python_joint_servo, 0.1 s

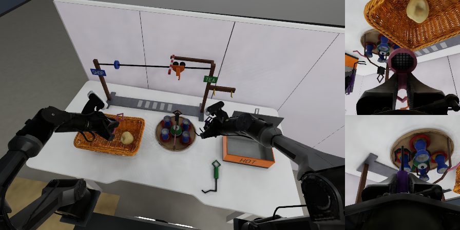R joints 21 88 -50 33 25 -47, 335 -123 165, 43 42 -80, -67 74 3, 17. L joints 11 52 -33 -44 50 68, 236 232 237, 58 -41 -70, 57 82 -1, 11. Camera -95 -26 758, 62 8 -78, 17 -98 3
right.servo_j([0.369, 1.541, -0.876, 0.568, 0.434, -0.823])
right.gripper.move(0.017)
left.servo_j([0.192, 0.902, -0.578, -0.771, 0.876, 1.179])
left.gripper.move(0.011)

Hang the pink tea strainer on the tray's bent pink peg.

right.servo_j([0.404, 1.566, -0.924, 0.331, 0.367, -0.458])
right.gripper.move(0.000)
left.servo_j([-0.051, 0.912, -0.466, -0.809, 0.639, 1.040])
left.gripper.move(0.000)
